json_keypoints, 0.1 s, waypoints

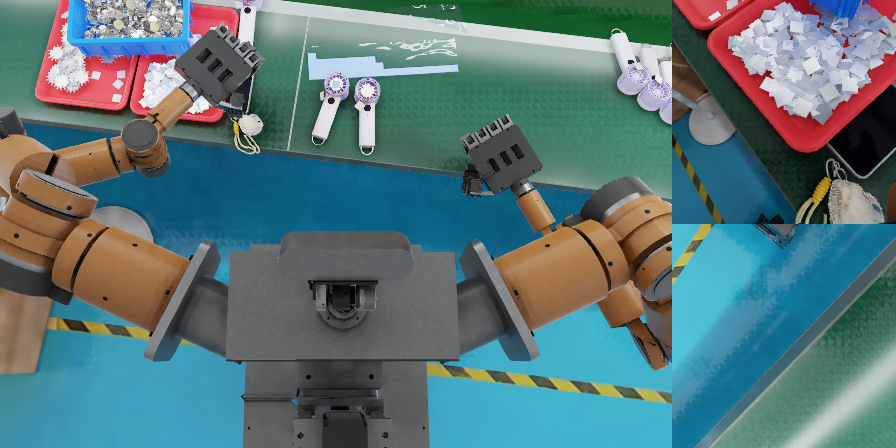R 331 -336 40, 15 3 -99, -98 13 -14, 4, tips -96 -85 137, -84 -93 130, -49 -95 127, -37 -90 43, -19 -109 35. L 495 240 116, 7 8 -99, 99 -8 7, 63, tips -95 71 152, -112 136 153, -88 155 151, -37 90 42, -19 109 35. Camera -154 20 1358, 23 -1 -97, 0 -100 1
{"right": {"points": [313.8, -339.4, 158.7, 343.1, -337.8, 41.7, 319.7, -334.6, 38.3], "thumb": [-95.9, -84.5, 137.1], "index": [-83.6, -92.5, 129.8], "middle": [-49.4, -95.0, 127.2], "ring": [-37.1, -90.3, 42.9], "little": [-18.7, -109.0, 35.0]}, "left": {"points": [485.9, 231.2, 234.9, 536.1, 237.0, 118.4, 453.4, 243.5, 112.7], "thumb": [-95.0, 71.0, 151.6], "index": [-112.1, 136.4, 153.4], "middle": [-87.8, 154.8, 151.3], "ring": [-36.8, 90.4, 42.4], "little": [-18.6, 109.2, 34.5]}}

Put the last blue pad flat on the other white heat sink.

{"right": {"points": [315.5, -338.4, 166.1, 344.1, -336.5, 49.1, 321.9, -333.7, 45.9], "thumb": [-96.0, -84.4, 137.2], "index": [-83.3, -92.4, 130.4], "middle": [-49.6, -95.3, 127.4], "ring": [-37.6, -90.7, 42.3], "little": [-19.2, -109.3, 34.3]}, "left": {"points": [486.2, 231.8, 235.0, 535.8, 237.3, 118.3, 453.8, 243.7, 112.9], "thumb": [-94.3, 72.5, 150.3], "index": [-112.4, 136.8, 153.4], "middle": [-88.0, 155.1, 151.2], "ring": [-37.1, 90.7, 42.3], "little": [-18.7, 109.4, 34.6]}}
